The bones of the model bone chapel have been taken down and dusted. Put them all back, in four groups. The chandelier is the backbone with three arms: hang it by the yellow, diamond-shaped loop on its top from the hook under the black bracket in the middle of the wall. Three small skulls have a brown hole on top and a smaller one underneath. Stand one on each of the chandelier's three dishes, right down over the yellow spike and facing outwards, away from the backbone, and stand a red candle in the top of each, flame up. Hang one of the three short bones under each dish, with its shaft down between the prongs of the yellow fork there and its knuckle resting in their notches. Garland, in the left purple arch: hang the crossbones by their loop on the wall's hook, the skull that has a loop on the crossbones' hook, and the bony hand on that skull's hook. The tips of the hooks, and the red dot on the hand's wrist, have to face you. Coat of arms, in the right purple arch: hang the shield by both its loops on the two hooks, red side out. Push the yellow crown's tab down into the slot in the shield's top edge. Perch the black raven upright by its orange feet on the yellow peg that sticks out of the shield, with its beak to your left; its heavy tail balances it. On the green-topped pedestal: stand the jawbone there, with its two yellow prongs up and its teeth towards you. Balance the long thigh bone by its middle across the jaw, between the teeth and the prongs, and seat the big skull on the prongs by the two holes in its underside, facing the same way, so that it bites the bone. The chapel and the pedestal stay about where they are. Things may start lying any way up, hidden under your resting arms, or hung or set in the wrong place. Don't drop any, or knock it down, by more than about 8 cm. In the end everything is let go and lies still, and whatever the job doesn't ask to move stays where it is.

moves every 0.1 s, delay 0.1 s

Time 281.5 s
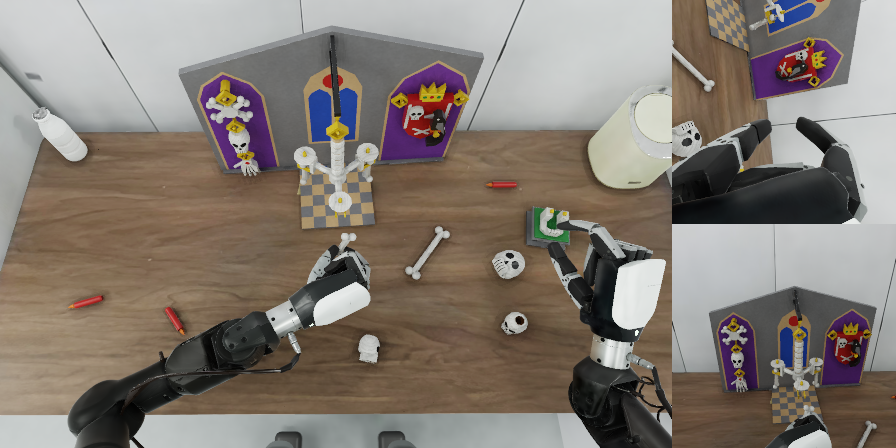C566 R578648312458537583512412545023e618663210 L500679322495533594598518498008e411680255

L502496508e495485516
L502496506e494485515
L501494507
L501495507
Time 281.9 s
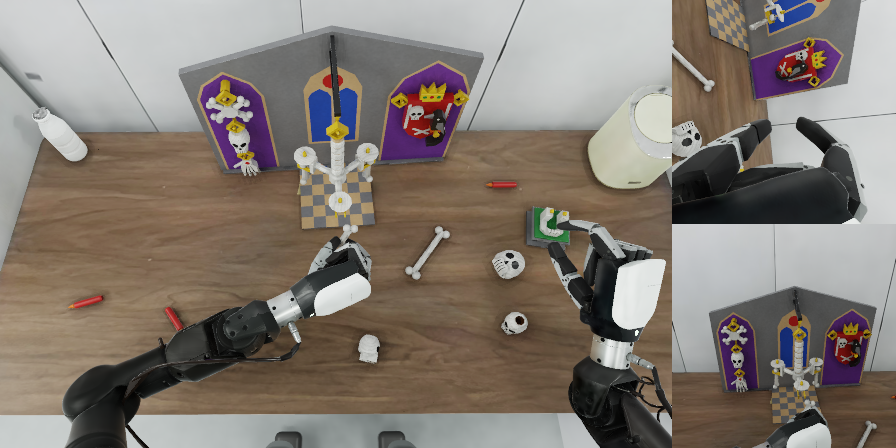C566 R578648312458537583512412545023e618663210 L500679325496534594598519498008e410677259

L501496506
L502496502
L503496499e498494506
L504495497e498495505
